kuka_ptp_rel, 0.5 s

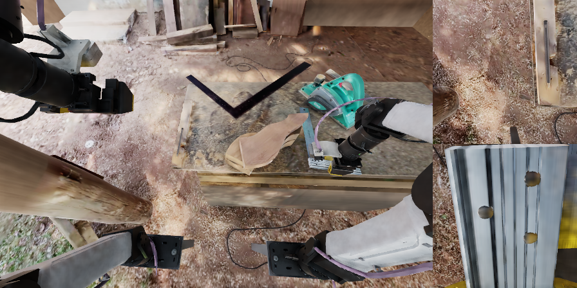R joints -25 105 68 -57 0 -109, 277 -362 38, -5 2 -100, 99 -12 -5, 36. L joints 13 76 98 -83 7 10, 274 270 309, 48 -1 -88, 1 -100 2, 94. Camera 40 9 545, 52 5 -85, 5 -100 -3

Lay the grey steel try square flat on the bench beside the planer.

R: PTP_REL {A1 -0.11, A2 0.04, A3 0.07, A4 0.00, A5 -0.10, A6 -0.24}
R: GRIP(0.0)
